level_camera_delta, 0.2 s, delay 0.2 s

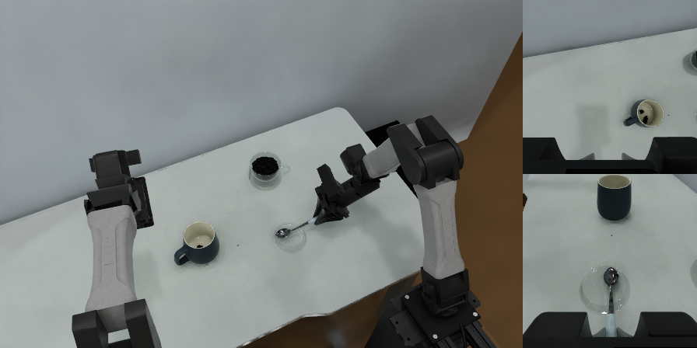R 151 1125 680, -79 59 -20, -24 1 97, 12. L -263 889 524, -13 83 54, 97 -1 24, 34. Camera 1175, 0 80 60, 100 0 0

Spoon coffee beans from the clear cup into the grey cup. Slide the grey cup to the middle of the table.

R500507488496499500488 L500500500500500500501
